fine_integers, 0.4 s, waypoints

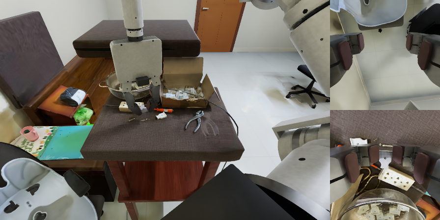R 508 -246 49, -1 0 -100, 23 97 0, 26. L 443 441 -27, -6 -1 -100, -65 -76 5, 102. Base. Head -35 40. Camera 48 -35 475, 63 -43 -65, -57 -82 0
50785,-24620,4895,-3670,-31072,-36,2589,44321,44074,-2653,29169,-10784,-786,10200,0,0,0,-6099,6961

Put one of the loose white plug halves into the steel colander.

55784,-25209,10770,-3680,-31988,20,2561,44335,44088,-2667,29196,-10760,-777,10200,-5,-6,2,-6072,6960
